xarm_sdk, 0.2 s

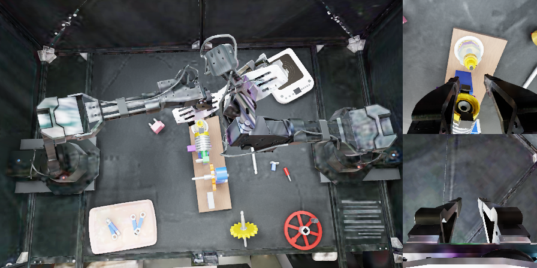R 149 -110 449, 85 -29 -44, -11 72 -68, 23. L 117 20 126, -1 0 -100, 35 -94 0, 29. Camera -158 24 1053, 23 -1 -97, -4 -100 0
right.set_servo_cartesian([149.3, -110.1, 449.3, -123.1, 35.7, -129.4])
right.set_gripper_position(355)
left.set_servo_cartesian([117.2, 20.4, 125.7, 179.9, 0.5, 20.3])
left.set_gripper_position(454)

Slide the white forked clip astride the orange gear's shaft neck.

right.set_servo_cartesian([149.3, -110.1, 449.3, -123.1, 35.8, -129.4])
right.set_gripper_position(367)
left.set_servo_cartesian([117.1, 19.7, 127.2, 179.5, 0.4, 20.4])
left.set_gripper_position(477)
